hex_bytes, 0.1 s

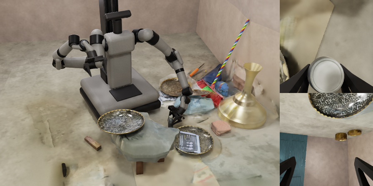R -239 832 1422, 34 63 -70, 89 2 45, 89. L 216 1306 1543, -62 71 -33, -48 -2 88, 44. Camera 1373, 0 56 83, 100 0 0

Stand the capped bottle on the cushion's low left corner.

8008008008008008000248CE79C79D80E80B79CA19
